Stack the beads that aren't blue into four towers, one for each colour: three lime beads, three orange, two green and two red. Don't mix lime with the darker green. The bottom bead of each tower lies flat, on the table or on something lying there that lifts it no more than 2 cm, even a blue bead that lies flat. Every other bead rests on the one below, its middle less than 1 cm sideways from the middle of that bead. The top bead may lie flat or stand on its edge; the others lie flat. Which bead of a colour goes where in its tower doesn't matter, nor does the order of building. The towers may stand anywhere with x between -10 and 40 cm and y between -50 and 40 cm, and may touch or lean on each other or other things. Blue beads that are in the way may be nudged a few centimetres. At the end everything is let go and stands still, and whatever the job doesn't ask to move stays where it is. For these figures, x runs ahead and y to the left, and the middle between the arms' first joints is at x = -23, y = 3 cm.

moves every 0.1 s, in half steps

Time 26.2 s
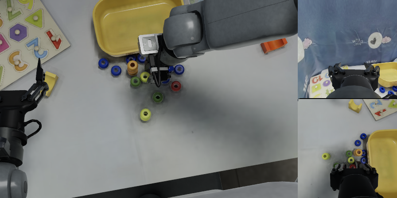C580 R501757313475597495483501599035e577611308 L431714313497527596600501503089e438692153

R499496506
R499496504
R499498504
hold
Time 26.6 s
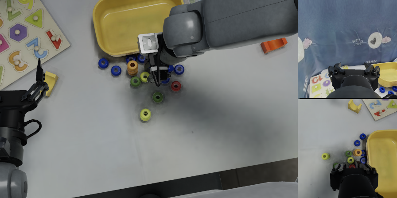C580 R501757313475597495484501599035e576611308 L431714313497527596600501503089e438692153

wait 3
R494520499
R488540498
R491540493
R496528489
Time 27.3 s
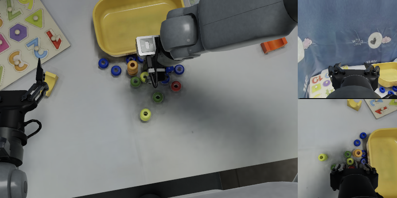C580 R500762314475597496484500599035e574614309 L431714313497527596600501503089e438692153

R499516496
R499512496
R501508496
R501504496
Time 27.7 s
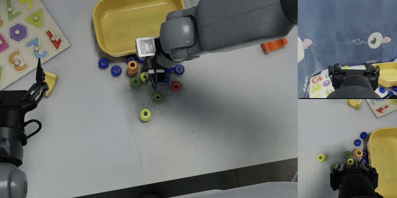C580 R500764313475597495484501599035e574616310 L431714313497527596600501503089e438692153

hold
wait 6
R500500500500500500474
R500500500500500500474
R500500500500500500481
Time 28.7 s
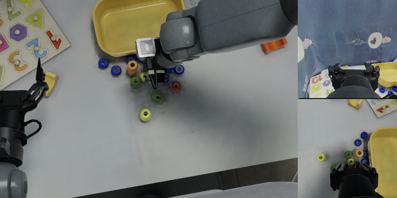C580 R500764313475597495484501599027e574616310 L431714313497527596600501503089e438692153

R500500500500500500484
R500500500500500500484
R500500500500500500484
R500474500
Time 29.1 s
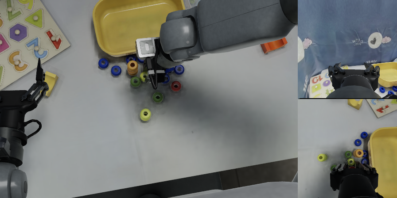C580 R500764313475597495484501599027e574615309 L431714313497527596600501503089e438692153

R500446500
R501442478502516500490
R503452454502532502490
R508464416498542502490
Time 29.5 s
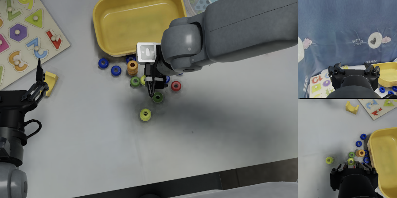C580 R501755307475597501499499600027e580612308 L431714313497527596600501503089e438692153

R511466409498546502490e534498489
R508472402496542501490e517500494
R513476409498538500490
R506484430500530502490
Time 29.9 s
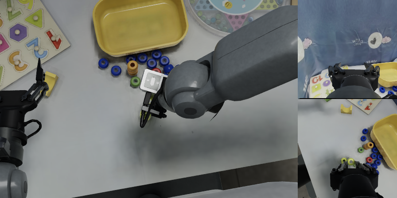C580 R503750292476597509529499596027e584613306 L431714313497527596600501503089e438692153

R505496438496522501490
R503500468498510500490e493508503
R500500486e492498503
hold
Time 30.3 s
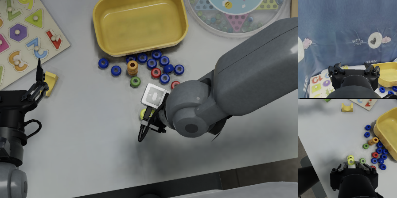C580 R503750285476597509535500594027e584616307 L431714313497527596600501503089e438692153

hold
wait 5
R489514506
R476526513
R480526509
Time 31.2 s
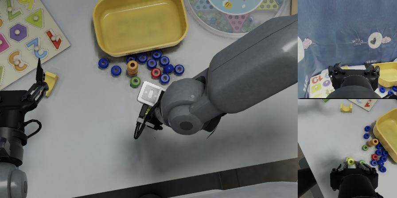C580 R501752288476597510535499593027e582617308 L431714313497527596600501503089e438692153

R490520499
R499512496
R498510498
R500506498
